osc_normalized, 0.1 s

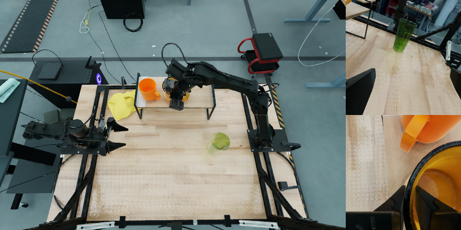R 175 19 220, 15 45 -88, 99 -12 10, 9. L -18 231 188, -4 -98 -17, -94 -2 35, 80. Camera -255 19 914, 43 -1 -90, -1 -100 0

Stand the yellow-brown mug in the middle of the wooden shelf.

[0.000, 0.000, 0.005, 0.002, 0.001, 0.005, -0.05, 0.000, 0.000, 0.000, 0.000, 0.000, 0.000, -1.00]
